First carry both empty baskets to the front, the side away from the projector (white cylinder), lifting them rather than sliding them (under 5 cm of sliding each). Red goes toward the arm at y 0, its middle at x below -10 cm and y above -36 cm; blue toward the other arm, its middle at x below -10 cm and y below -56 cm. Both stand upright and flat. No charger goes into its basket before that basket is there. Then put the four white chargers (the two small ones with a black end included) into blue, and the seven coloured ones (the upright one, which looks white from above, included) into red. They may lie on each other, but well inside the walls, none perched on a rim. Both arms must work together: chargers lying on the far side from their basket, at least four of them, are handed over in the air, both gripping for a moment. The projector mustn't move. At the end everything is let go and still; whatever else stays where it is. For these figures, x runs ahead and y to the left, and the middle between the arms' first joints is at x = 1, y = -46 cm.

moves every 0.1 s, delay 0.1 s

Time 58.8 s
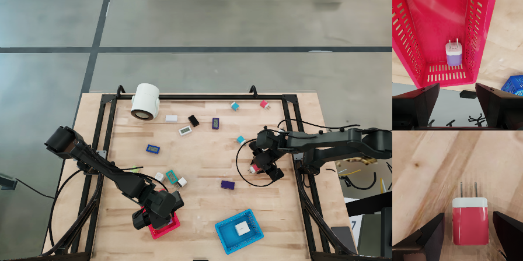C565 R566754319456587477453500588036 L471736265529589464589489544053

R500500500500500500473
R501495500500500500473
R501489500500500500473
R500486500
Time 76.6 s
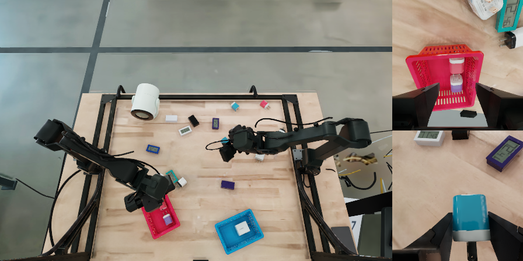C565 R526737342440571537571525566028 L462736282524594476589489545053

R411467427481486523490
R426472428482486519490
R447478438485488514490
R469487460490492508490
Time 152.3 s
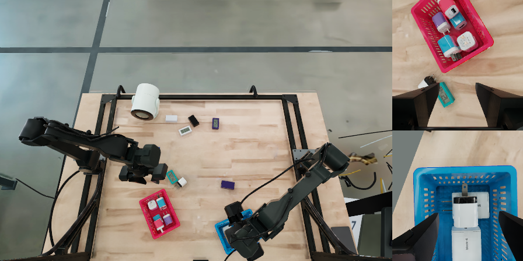C565 R535736253469594488462499593053 L456733302528591469405532507053

L479514527511514508500
L477513525509515509500
L476512523507515510500
L485508514504509506500
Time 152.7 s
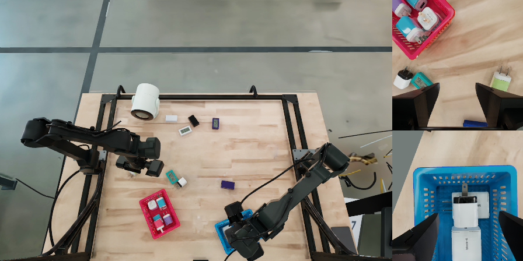C565 R535736253469594488462499593053 L448739312512597477406519529053

L486505511503508506500
L484505512502509507500
L484504513502510506500
L490503507502507503500
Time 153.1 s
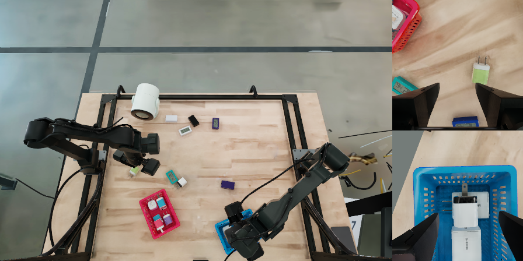C565 R535736253469594488462499593053 L442741317501598479410509542053

L492502505501505503500
L491502506500505504500
L491501506500505504500
L492501504500504503500
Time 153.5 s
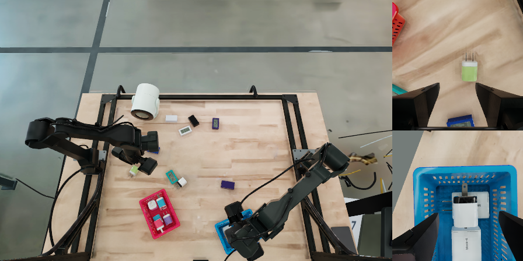C565 R535736253469594488462499593053 L438742320494598480413505549053

L495501504500503502500
L495501503500503502500
L495501503500503502500
L495501503500503502500
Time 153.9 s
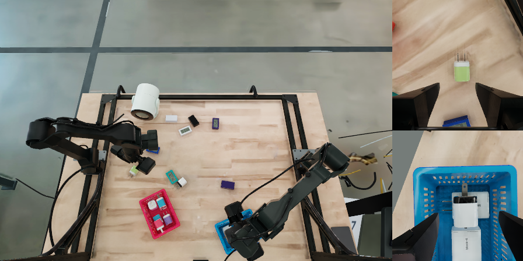C565 R535736253469594488462499593053 L436742321491598481415502553053

L496501503500503502500
L497500502
hold
hold
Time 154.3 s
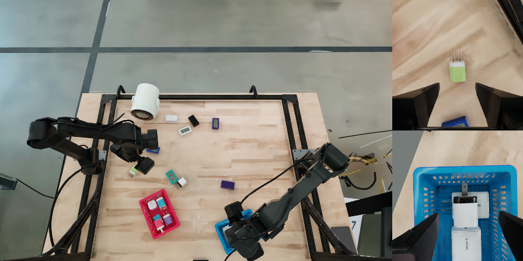C565 R535736253469594488462499593053 L435742322488597481417501555053

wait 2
L499512498
L497525496
L497528495
L498524495
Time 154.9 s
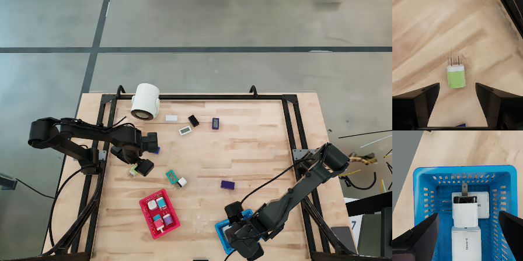C565 R535736253469594488462499593053 L434748321488597481417501556053

L499516497
L499511498
L500506499500500500460
L499503500500500500460
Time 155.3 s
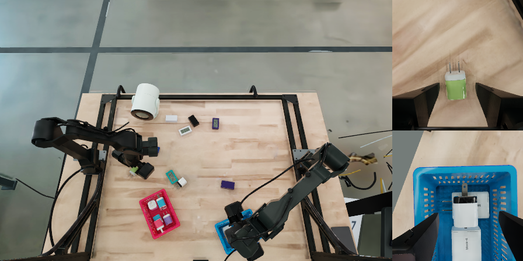C565 R535736253469594488462499593053 L433754320488598482417500556047

L500500500500500500460
L499500500500500500472
L500500500500500500472
L501500500500500500472
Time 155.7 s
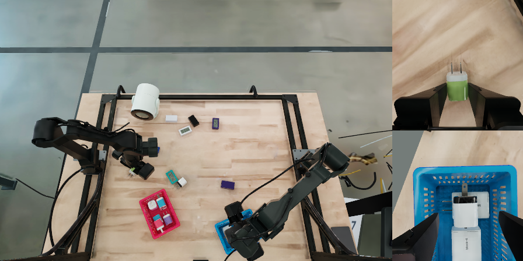C565 R535736253469594488462499593053 L433755320488598482417500556029

L500494500
L500488500
L501480500
L500475500
L500483500
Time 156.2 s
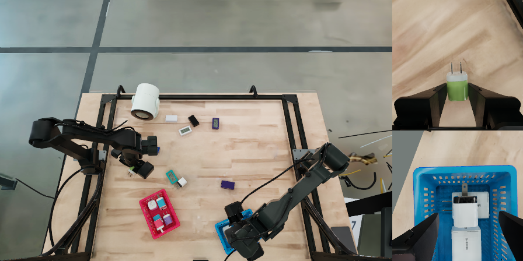C565 R535736253469594488462499593053 L433749320488598482417500556029

L500494500
hold
hold
hold
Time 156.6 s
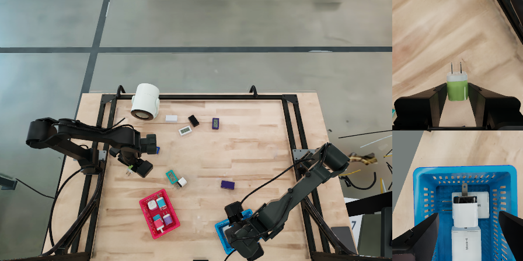C565 R535736253469594488462499593053 L433746320488597481417500556029

L508496498500508499490
L516492496501516498490
L520490494501520498490
L519490493501520499490
L519491492501520499490
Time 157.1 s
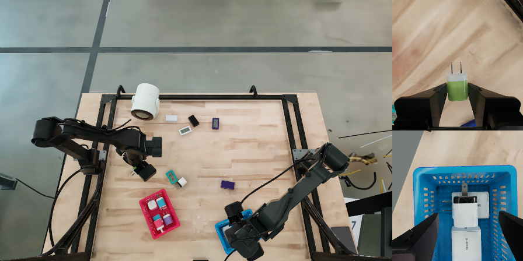C565 R535736253469594488462499593053 L439743317487598484430502572029

L519491491501520498490
L518492490501519499490
L519492490501520498490
L519492489501520499490
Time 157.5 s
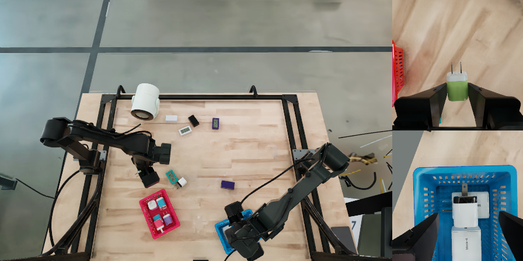C565 R535736253469594488462499593053 L447740313485598489452502588029

L518493488501520499490
L517494487501520499490
L517494486500520499490
L517494485500520499490
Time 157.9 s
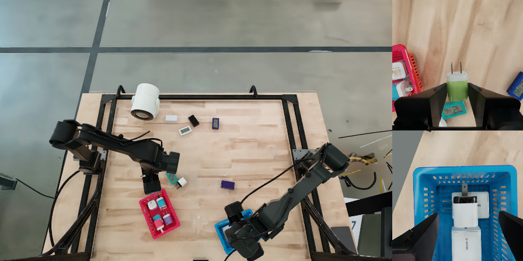C565 R535736253469594488462499593053 L454738308484599494478502598029

L516495484501520499490
L515495483501520499490
L515496483501519500490
L515496482501519500490
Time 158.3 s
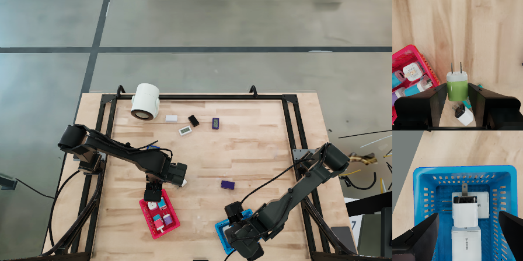C565 R535736253469594488462499593053 L460736301484599499506502600029

L514497481501520500490
L512497480501520499490
L512497480501520499490
L511498480501520500490
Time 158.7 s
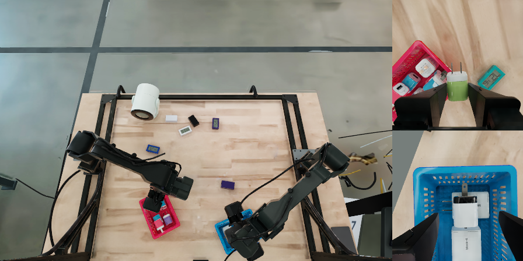C565 R535736253469594488462499593053 L465735293485599505533501594029

L511499479500520500490
L509499478500520500490
L509499477501520500490
L508499477501520500490
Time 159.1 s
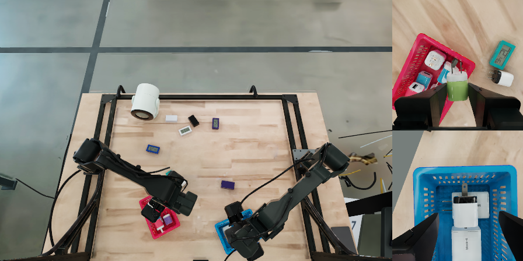C565 R535736253469594488462499593053 L468734284487599509558501582029

L507500477501519500490
L506500476501520500490
L505501476502520501490
L503506476501520501490
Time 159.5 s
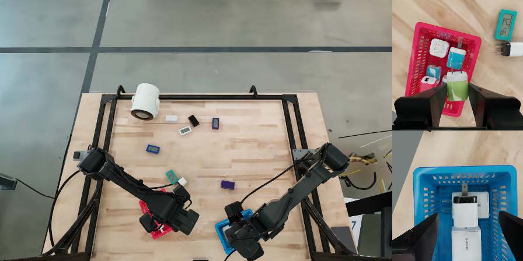C565 R535736253469594488462499593053 L470735274489599513578500563029

L502510477501520500490
L501513486501512500490
L501514496501504500490
L500513501
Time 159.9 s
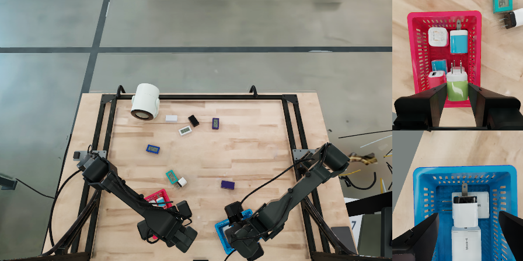C565 R535736253469594488462499593053 L470739267491598517590501544029

L500511502
L500506500500500500514
L500502500500500500509
L500496500500500500507
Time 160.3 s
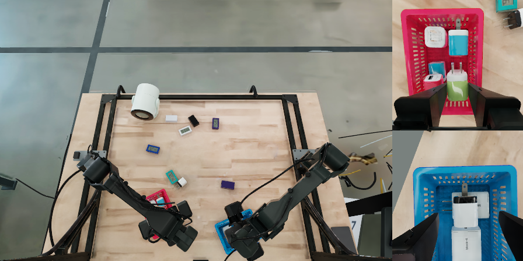C565 R535736253469594488462499593053 L470742268491598517590500544033

L500490500
L500485499500500500517
L500482499500500500517
L500489499500500500510
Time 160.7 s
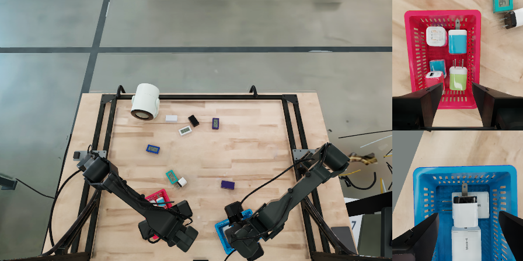C565 R535736253469594488462499593053 L471738267492598517590500544048

L500495500
hold
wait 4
L502499504500493497500
L503499508501486493500
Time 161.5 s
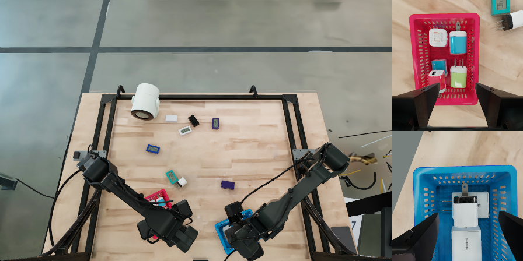C565 R535736253469594488462499593053 L470736267491598517589500545053

L504498510502482492500
L504498511502482492500
L504498510501482491500
L503498511500482491500
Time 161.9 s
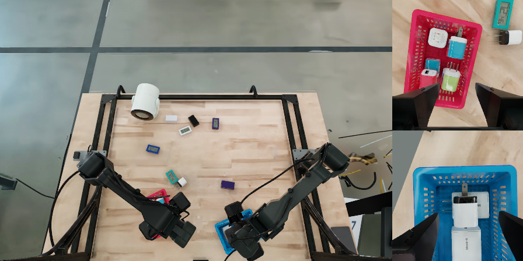C565 R535736253469594488462499593053 L472735271498598518576489565053

L503498511500482491500
L503498510500483492500
L503498511500483492500
L502499511499483491500
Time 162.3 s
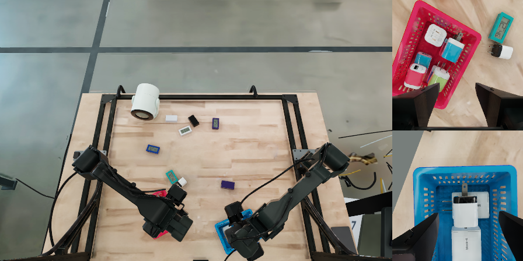C565 R535736253469594488462499593053 L474734275506598519556481581053

L502498511499482491500
L502498510499482491500
L502498511499483491500
L502498511498483491500
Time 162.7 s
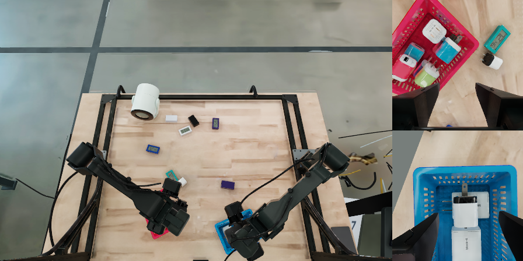C565 R535736253469594488462499593053 L475733280514597521532476592053

L501499511498483491500
L501498511498483491500
L500498511497483491500
L500498511497483491500
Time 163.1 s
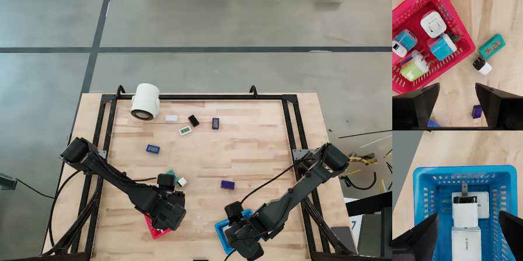C565 R535736253469594488462499593053 L476732284521595522506476597053

L500499512497483491500
L500499511497483491500
L499499512496483490500
L499498512496483490500
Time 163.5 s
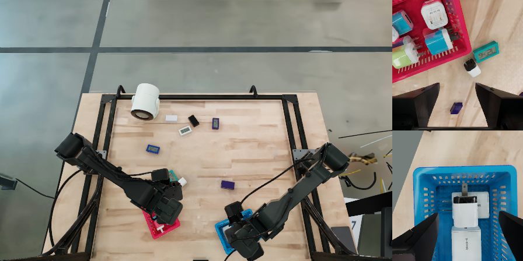C565 R535736253469594488462499593053 L476732289528593524480481596053

L499498512496484490500
L499498511496484491500
L499499511495484491500
L499500512495483490500
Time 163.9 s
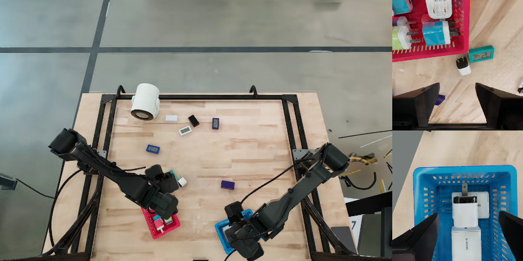C565 R535736253469594488462499593053 L476731294535590526457490590053

L503508512496487492500
L507515511498492495500
L507515508499495497500
L506513506499497498500
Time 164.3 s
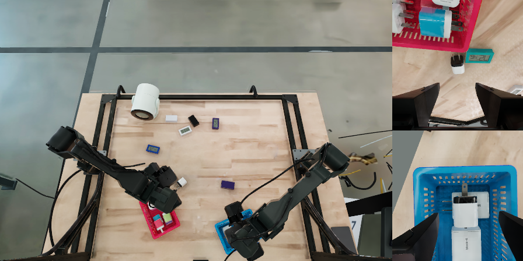C565 R535736253469594488462499593053 L478734299539588528443499582053

L505511505
L504510504
L503507502
L502507502
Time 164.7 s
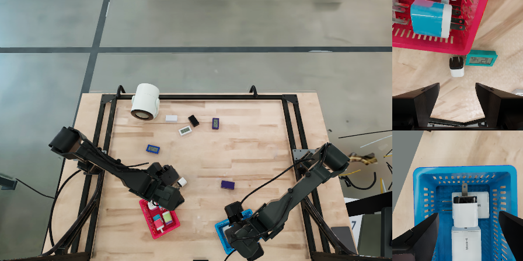C565 R535736253469594488462499593053 L480738301540587528441501581053

L502506502
L502505502
L502504501
L502505501
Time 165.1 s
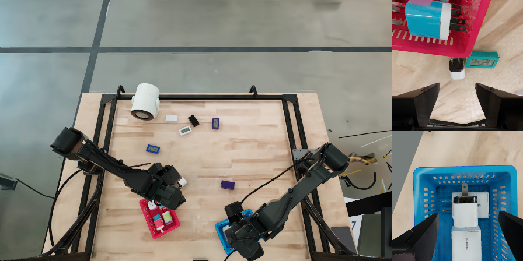C565 R535736253469594488462499593053 L480740301540587528441501581053

L501504502
L500502501
hold
hold
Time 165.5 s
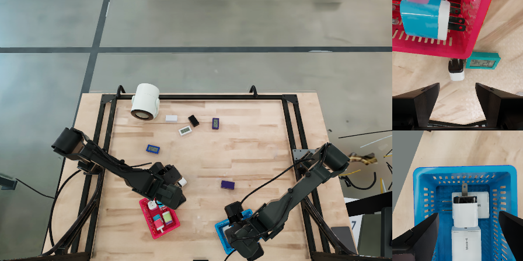C565 R535736253469594488462499593053 L481741302540587528441501581053

hold
L504509503
L508517506
L510520507
L509520507
L507515505
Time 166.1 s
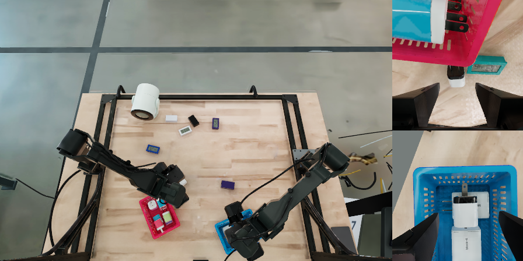C565 R535736253469594488462499593053 L484747304539587528441501581053

L505510503
L503505501500500500460
L501503500500500500460
L500501500500500500460
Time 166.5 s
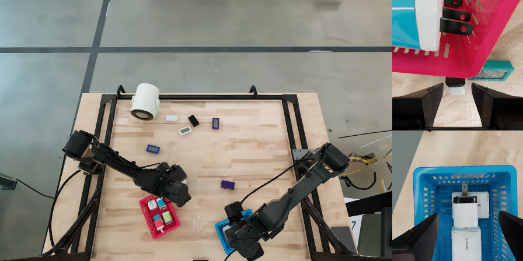C565 R535736253469594488462499593053 L485751305539588528441501581035

L500500500500501500472
L500500500500500500472
L500500500500500500472
L500494499
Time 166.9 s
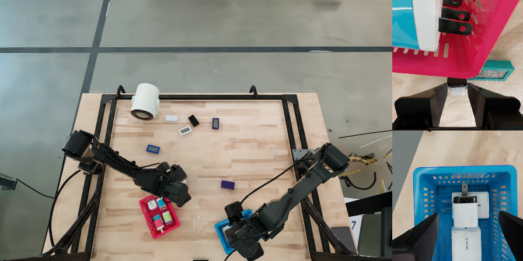C565 R535736253469594488462499593053 L485751305540587528441501581028

L500488500
L500480500
L500475500
L500483500
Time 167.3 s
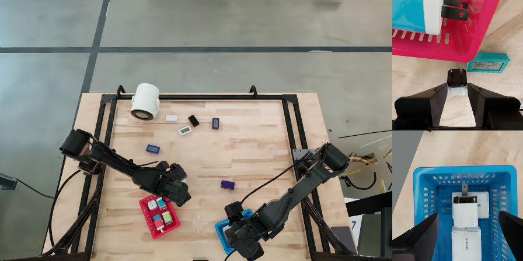C565 R535736253469594488462499593053 L485746305539588528441501581028

L501493500
hold
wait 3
L501499500498499499490
L503497501493498495490
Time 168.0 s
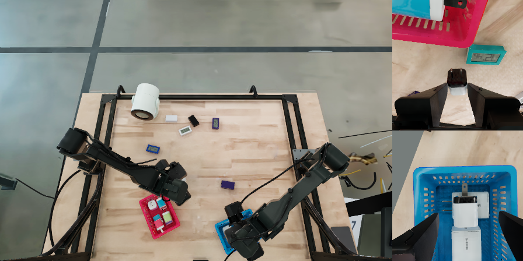C565 R535736253469594488462499593053 L485743305540588528441501581028

L506495502485496491490
L508492503479494487490
L510486504474494484490
L509480505473495481490
